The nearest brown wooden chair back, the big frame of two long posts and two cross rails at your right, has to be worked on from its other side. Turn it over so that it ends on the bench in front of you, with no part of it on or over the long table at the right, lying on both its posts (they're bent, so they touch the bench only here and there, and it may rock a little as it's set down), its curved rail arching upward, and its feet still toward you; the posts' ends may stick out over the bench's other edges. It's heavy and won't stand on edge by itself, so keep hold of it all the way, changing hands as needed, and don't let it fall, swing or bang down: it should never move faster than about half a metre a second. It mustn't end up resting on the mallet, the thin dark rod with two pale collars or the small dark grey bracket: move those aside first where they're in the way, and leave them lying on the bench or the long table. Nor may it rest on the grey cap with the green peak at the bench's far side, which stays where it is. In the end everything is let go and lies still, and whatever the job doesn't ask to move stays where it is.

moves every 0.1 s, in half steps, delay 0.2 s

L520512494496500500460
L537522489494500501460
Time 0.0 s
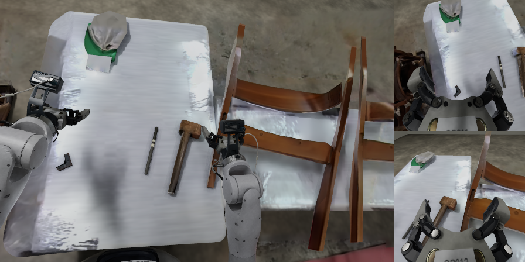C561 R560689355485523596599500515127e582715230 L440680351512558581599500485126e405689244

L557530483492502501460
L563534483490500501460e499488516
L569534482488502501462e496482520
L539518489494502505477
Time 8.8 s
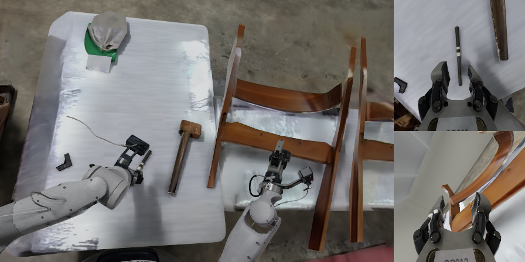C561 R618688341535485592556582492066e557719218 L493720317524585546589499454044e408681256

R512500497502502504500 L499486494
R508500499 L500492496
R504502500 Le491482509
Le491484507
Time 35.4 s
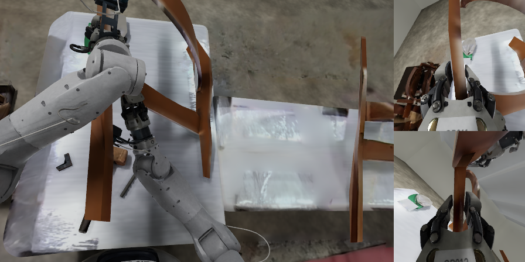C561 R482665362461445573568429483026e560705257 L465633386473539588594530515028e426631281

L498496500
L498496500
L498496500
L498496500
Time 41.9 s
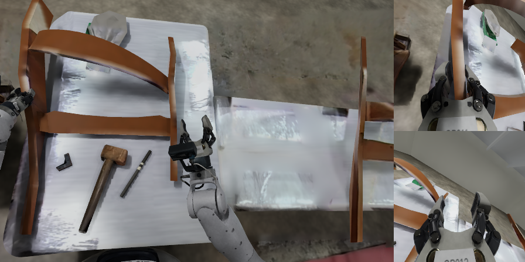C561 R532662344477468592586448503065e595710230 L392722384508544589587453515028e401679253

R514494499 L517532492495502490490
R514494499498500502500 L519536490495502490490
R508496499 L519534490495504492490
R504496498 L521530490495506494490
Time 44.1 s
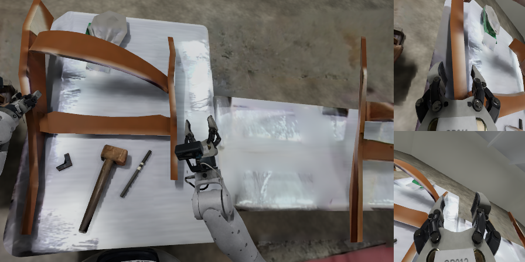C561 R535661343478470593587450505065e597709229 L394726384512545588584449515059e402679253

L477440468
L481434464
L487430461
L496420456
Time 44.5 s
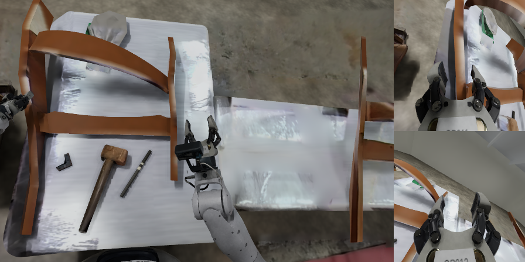C561 R535661343478470593587450505065e597709229 L390718377512546588584449515059e395678245

L502412452
L504444472
L501480492
hold
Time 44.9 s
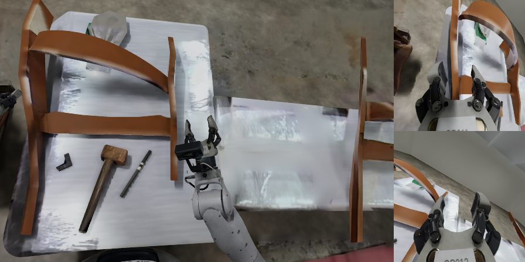C561 R535661343478470593587450505065e597709229 L389703369512546588584449515059e387676236

hold
hold
hold
hold
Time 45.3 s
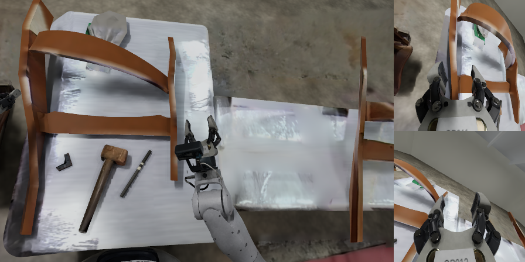C561 R535661343478470593587450505065e597709229 L389702368512546588585449515059e386675235

hold
hold
hold
hold
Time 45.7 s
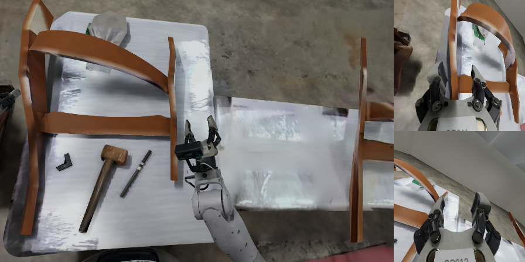C561 R535661343478470593587450505065e597709229 L389702368512545588585449515059e386675235

hold
hold
hold
hold
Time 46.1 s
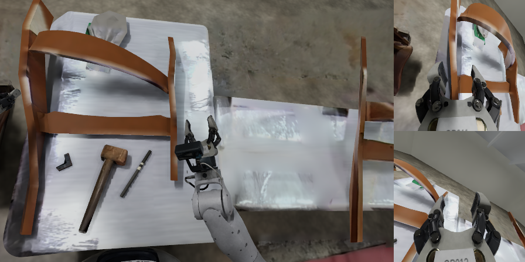C561 R535661343478470593587450505065e597709229 L389702368512545588585449515059e386675235

done
